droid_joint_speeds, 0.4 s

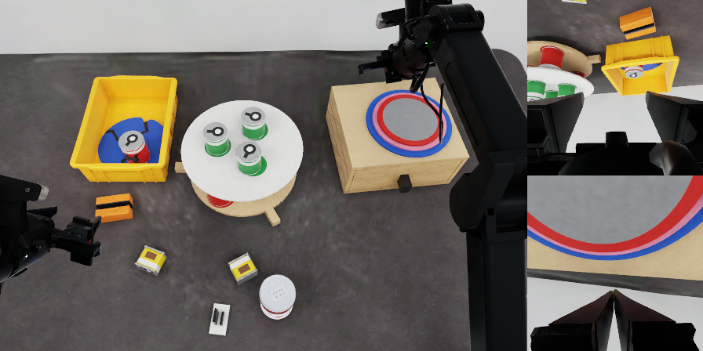R joints 5 142 145 -61 1 -4, 596 -257 137, 50 3 -87, -15 99 -5, 0. L joints -1 46 47 -45 9 9, 257 270 202, 68 -18 -71, 26 97 1, 64. Camera 6 -3 734, 51 0 -86, -1 -100 -1

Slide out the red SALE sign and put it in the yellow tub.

[-0.05, 0.10, 0.17, -0.07, -0.02, 0.23, 1.00, 0.00, 0.00, 0.00, 0.00, 0.00, 0.00, 0.27]
